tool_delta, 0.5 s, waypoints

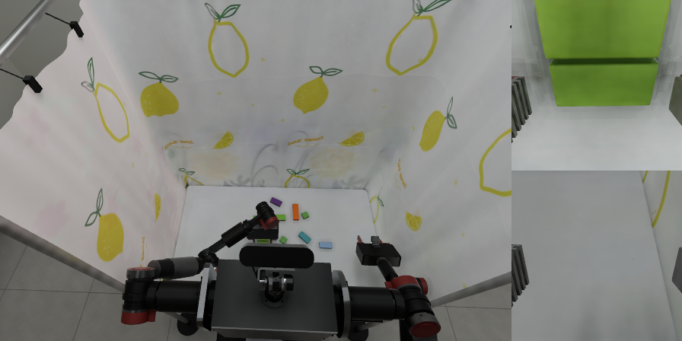R 455 1183 434, 5 63 77, 100 -1 -6, 70. L 4 1301 467, 0 99 -13, 100 0 -3, 70. Camera 1337, -2 83 56, 100 2 0

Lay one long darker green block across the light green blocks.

R500500500500500500500 L513510477499500514477
